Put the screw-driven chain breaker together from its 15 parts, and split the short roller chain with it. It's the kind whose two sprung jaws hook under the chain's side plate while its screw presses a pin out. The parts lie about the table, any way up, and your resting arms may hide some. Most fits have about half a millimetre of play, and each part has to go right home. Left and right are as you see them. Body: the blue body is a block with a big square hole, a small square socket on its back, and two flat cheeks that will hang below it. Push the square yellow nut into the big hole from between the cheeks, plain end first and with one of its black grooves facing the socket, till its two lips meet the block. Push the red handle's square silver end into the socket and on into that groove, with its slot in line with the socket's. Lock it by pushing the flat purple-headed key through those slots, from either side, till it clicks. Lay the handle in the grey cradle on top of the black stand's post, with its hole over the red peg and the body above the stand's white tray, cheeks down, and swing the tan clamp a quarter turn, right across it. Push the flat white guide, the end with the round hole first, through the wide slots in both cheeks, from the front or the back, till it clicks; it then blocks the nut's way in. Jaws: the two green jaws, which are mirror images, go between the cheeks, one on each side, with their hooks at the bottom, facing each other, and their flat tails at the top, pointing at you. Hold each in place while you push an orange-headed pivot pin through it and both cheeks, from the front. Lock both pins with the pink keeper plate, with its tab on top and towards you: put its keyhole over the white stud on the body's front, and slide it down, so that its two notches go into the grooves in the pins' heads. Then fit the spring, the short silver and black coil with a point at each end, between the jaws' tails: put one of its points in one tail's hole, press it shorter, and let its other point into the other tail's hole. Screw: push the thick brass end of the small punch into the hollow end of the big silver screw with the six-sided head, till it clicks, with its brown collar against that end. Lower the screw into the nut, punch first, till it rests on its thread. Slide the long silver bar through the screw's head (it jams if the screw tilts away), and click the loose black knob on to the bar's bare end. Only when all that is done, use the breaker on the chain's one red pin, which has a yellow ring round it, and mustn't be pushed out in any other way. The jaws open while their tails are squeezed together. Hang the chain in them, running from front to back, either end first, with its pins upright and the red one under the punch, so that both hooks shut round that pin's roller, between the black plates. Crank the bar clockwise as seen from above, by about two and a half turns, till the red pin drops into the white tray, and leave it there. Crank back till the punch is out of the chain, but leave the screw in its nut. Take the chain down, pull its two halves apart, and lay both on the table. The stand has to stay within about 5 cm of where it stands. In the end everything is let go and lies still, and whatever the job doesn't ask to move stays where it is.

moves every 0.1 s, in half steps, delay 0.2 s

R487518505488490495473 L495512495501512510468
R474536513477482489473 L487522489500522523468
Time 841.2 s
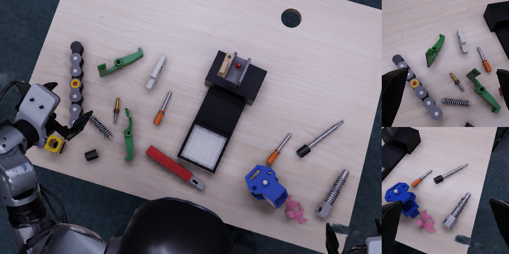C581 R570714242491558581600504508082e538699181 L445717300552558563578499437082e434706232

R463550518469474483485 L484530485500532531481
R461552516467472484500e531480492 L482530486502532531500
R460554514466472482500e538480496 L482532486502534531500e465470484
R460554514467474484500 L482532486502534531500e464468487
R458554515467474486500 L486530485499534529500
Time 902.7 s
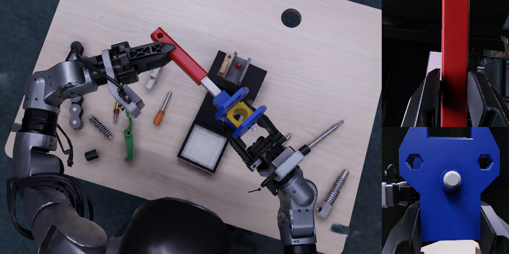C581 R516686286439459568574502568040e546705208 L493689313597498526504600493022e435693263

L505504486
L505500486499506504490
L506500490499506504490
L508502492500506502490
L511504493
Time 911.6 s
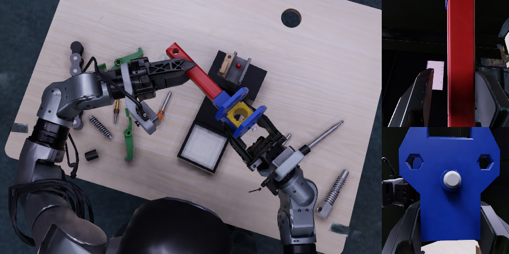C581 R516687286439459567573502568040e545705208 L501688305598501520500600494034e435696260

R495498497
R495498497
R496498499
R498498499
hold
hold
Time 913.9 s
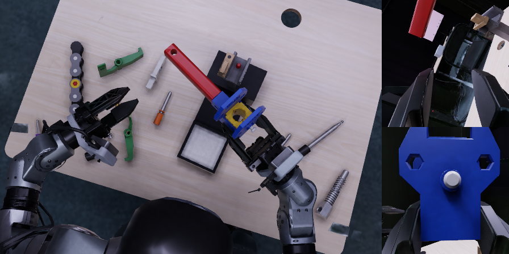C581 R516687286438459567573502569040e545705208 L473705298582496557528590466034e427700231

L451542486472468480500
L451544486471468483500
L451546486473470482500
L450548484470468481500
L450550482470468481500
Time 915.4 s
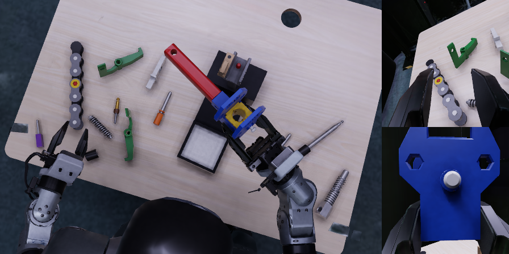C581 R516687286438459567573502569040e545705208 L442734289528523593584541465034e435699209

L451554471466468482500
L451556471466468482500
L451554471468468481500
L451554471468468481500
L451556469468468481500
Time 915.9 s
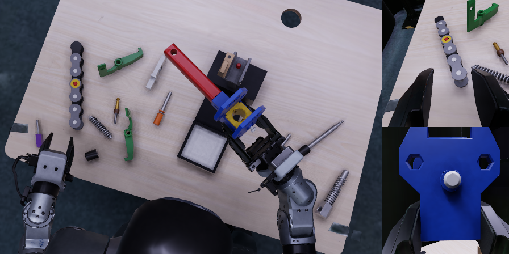C581 R516687286438459567573502569040e545705208 L431745285510540591595523479034e435699207

L451556469466468482500
L453550471469470483500
L467538475476478487500
L473534476481482490500
L474530478483484492500
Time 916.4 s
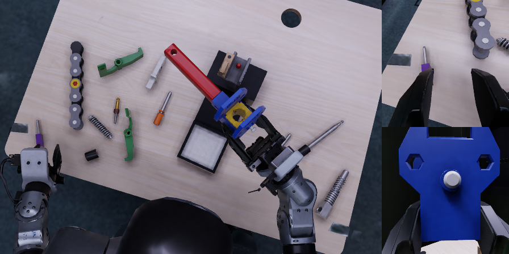C581 R516687286438459567573502569040e545705208 L422754282497558582600507498034e435699209

L474528478483486492500
L478524479484488494500
L483518482486490495500
L485518483489492497500
L485516483491492496500
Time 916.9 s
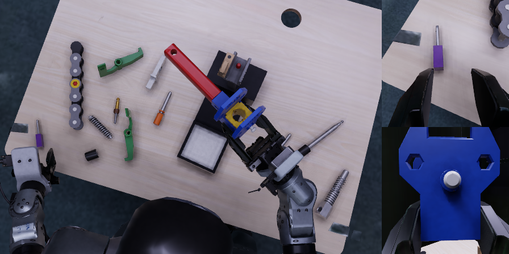C581 R516687286438459567573502569040e545705208 L417759280493566575600501508034e434700211

L485518481489492497500
L485516483489492497500
L488512485491494498500
L492508485496498499500
L495506487
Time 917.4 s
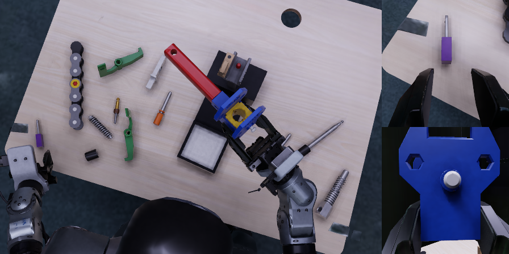C581 R516687286438459567573502569040e545705208 L415762279491570571599499514034e434701212

L495504489
L498504490
L498504490
L498502490
L498504490
L498504490
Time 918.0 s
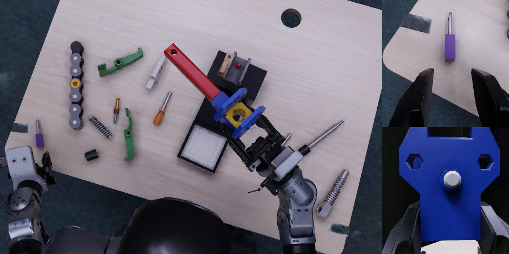C581 R516687286438459567573502569040e545705208 L415762279490570571599499515034e433701212

L498504490
L497502488
L498502490
L498502490
L498502492
L498502492
L498502492
L498502492
L498502492
L498502492
L498502492
L500502494
L501502496
hold
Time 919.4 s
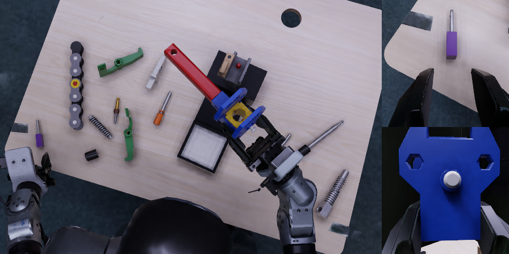C581 R516687286438459567573502569040e545705208 L414762278490571570599499515034e433701212

hold
L499512511
L497520521500502500500
L495520520500504500500
L493520512
L495518512
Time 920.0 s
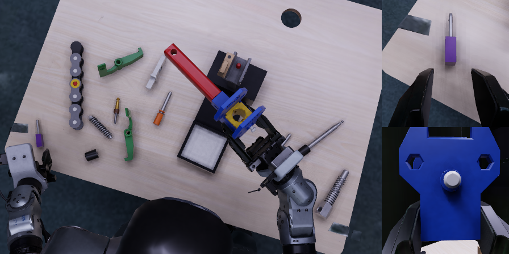C581 R516687286438459567573502569040e545705208 L414764280491570571599498514034e433702215

L497516513
L497514511500502500500
L498512509
L498512509
L498510509500504500500
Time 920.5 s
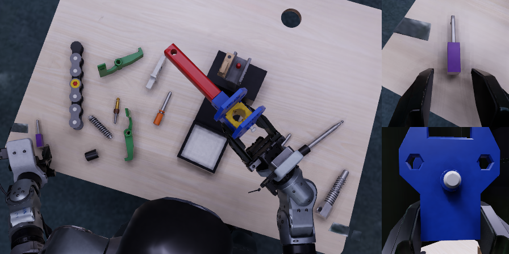C581 R516687286438459567573502569040e545705208 L413767283492570571599498513034e433704220

L499510511
L500508506
L500506502
L502502501498502500465
L503500503500502500465
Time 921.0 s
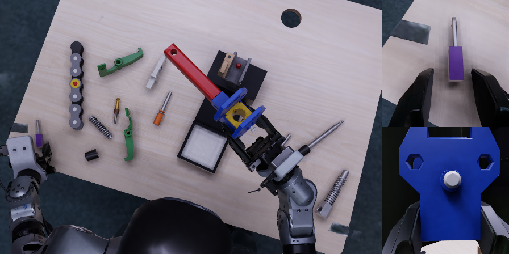C581 R516687286438459567573502569040e545705208 L412769285493570571599497512034e434705223

L503500503500502500480
L503500503500500500489
L502500501500500500489
L503500503500500500489
hold
hold
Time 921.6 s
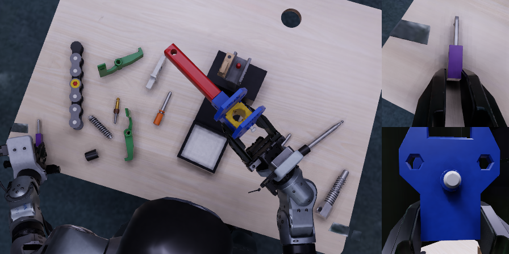C581 R516687286438459567573502569040e545705208 L413769285493570571599497512012e434705223

hold
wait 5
L500500500500502500520
L500500500500502500520
L500502498500500500515
hold
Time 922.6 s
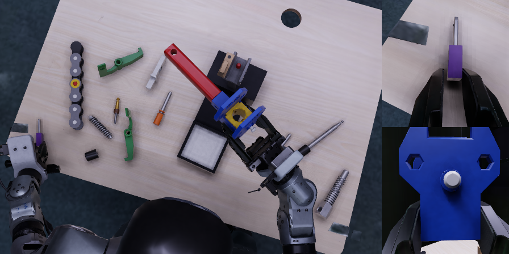C581 R516687286438459567573502569040e545705208 L413769285493570571599497512022e434705223

hold
hold
hold
hold
hold
hold
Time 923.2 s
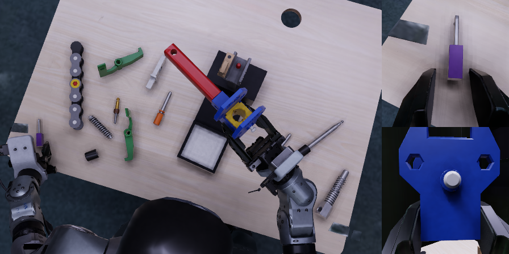C581 R516687286438459567573502569040e545705208 L413769285493570571599498512030e434705223

hold
L501488489
L503478479
L504472474
L505470480
L504474484
L503478487
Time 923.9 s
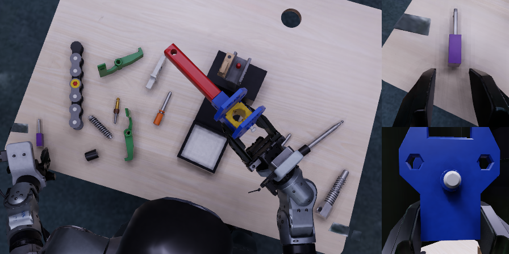C581 R516687286438459567573502569040e545705208 L413766281494570571599498511030e433703218

L500486494
L499492496
L497498497
L495498495
L495498497
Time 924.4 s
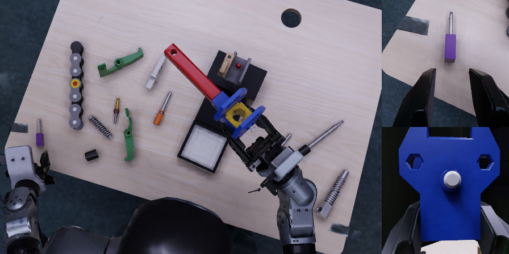C581 R516687286438459567573502569040e545705208 L414763279494570571599498510030e433701214

L495500497
L497500497
L497500497
L495500497
L495498497
L495498497
L495498497
L497498497
L497500497
L495500497
L495500497
L495500497
L497498497
L497498497
L497498497
L495500497
L495500497
L497500497
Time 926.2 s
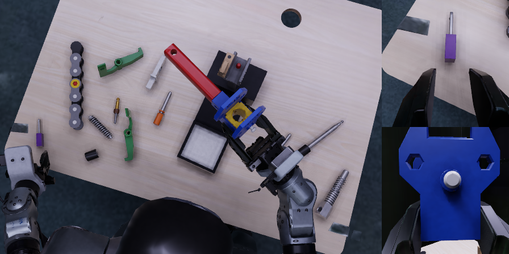C581 R516687286438459567573502569040e545705208 L414763279494570571599498511030e433701214

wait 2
L496510509
L495516520499500502500
L495516520
L493514514
L497514511
L495514514
L497512511
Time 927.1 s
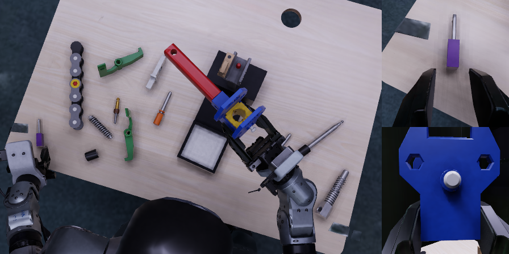C581 R516687286438459567573502569040e545705208 L413766282493570571599498512030e433703218

L498508507
L498508509
L499508513499502502500
L497508513
L498506507
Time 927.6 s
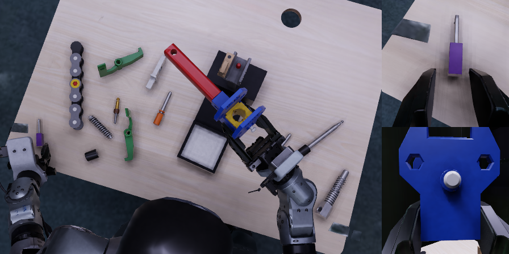C581 R516687286438459567573502569040e545705208 L413768284493570571599498512030e433704221

L499502502
L500500502500502502469
L501498504500502502469
L501498504500502500483
L503500503500502500488
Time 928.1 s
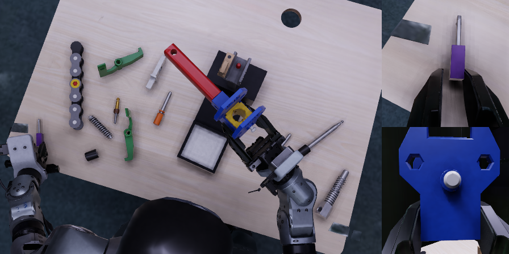C581 R516687286438459567573502569040e545705208 L412769285492571570599499513014e434705223

L503500503500502500488
L501498504500502500488
L501498504
L501498504
L501498504
hold
L503498503
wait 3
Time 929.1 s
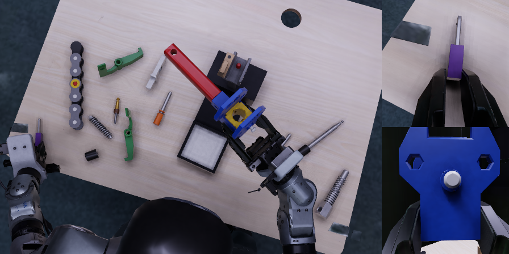C581 R516687286438459567573502569040e545705208 L412769285492571570599499512012e433705223

hold
L500502500500500502519
L500500500500500502519
L498500500500500500515
hold
hold
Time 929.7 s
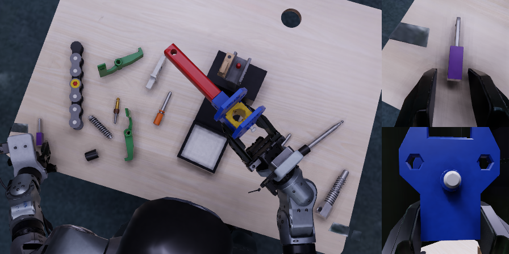C581 R516687286438459567573502569040e545705208 L413769286493571571599499512029e433705223

hold
hold
hold
hold
hold
hold
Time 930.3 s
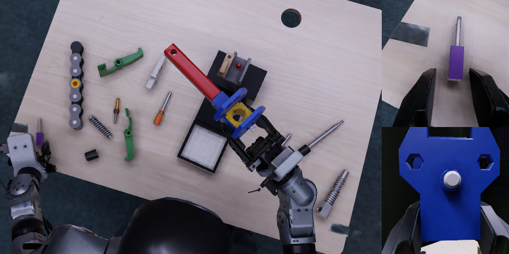C581 R516687286438459567573502569040e545705208 L413769286493571570599499512030e433704223

L501490489
L503478479
L506470476
L509472479
L508476483
L504480484
L504486491
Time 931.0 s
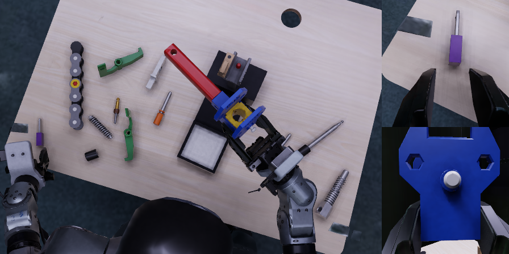C581 R516687286438459567573502569040e545705208 L413765281493571570599499511030e432702217

L501492496
hold
hold
hold
hold
